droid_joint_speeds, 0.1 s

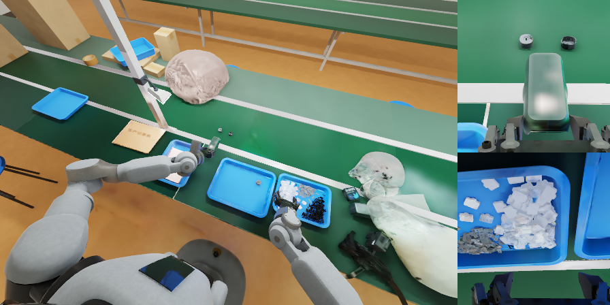R joints -28 28 -39 122 -86 16 -60, 495 -236 132, 71 0 -71, 1 100 0, 69. L joints 28 -39 37 -99 -93 17 -53, 601 231 74, 71 5 -70, 7 -100 0, 50. Camera 171 -101 922, 46 23 -86, 42 -91 -2

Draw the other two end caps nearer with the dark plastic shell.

[0.00, 0.00, 0.00, 0.00, 0.00, 0.00, 0.00, 0.31, 0.27, -0.02, -0.23, -0.15, 0.13, 0.09, -0.08, 0.76]
